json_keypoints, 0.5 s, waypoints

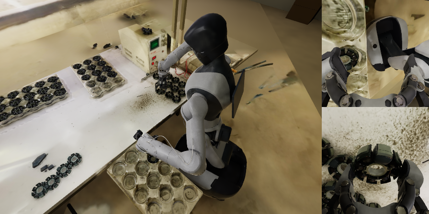R 411 -94 95, -9 42 -91, 88 46 13, 88. L 204 378 93, 12 -44 -89, -20 -89 41, 108. Camera -111 800 1182, 31 -53 -79, -87 -50 0
{"right": {"points": [421.4, -143.5, 203.1, 363.4, -118.5, 87.7, 458.3, -68.8, 101.3]}, "left": {"points": [189.7, 430.5, 199.5, 190.6, 320.9, 119.1, 216.7, 434.1, 66.3]}}

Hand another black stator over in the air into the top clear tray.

{"right": {"points": [392.5, -64.1, 201.4, 338.3, 21.4, 128.8, 396.2, 48.6, 148.4]}, "left": {"points": [233.5, 388.6, 197.9, 245.9, 253.3, 192.8, 281.9, 320.8, 90.5]}}
